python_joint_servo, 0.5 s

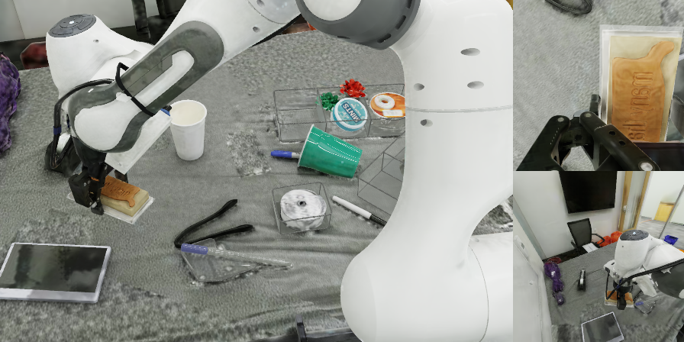R joints -7 34 47 -115 -32 134 8, 466 376 143, -2 1 -100, -76 65 2, 65. Camera -289 294 924, 69 -17 -71, -24 -97 0
arm.servo_j([-0.115, 0.585, 0.826, -2.000, -0.558, 2.341, 0.147])
arm.gripper.move(0.065)

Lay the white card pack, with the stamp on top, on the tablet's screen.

arm.servo_j([0.061, 0.729, 0.788, -1.835, -0.658, 2.291, 0.088])
arm.gripper.move(0.025)
